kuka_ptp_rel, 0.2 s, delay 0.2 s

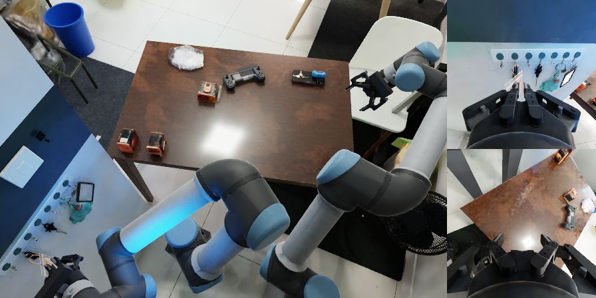R joints -191 -53 47 -68 -68 -169, 709 -158 252, -17 42 -89, 45 84 31, 85. L joints -36 -116 138 -152 -142 40, -251 507 297, 14 87 -47, 99 -13 5, 11. Camera -133 31 1195, 41 18 -89, 40 -91 0

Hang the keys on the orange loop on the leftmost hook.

R: GRIP(85.0)
L: PTP_REL {A1 0.57, A2 0.77, A3 0.35, A4 -2.54, A5 -0.24, A6 -1.05}
L: GRIP(0.0)
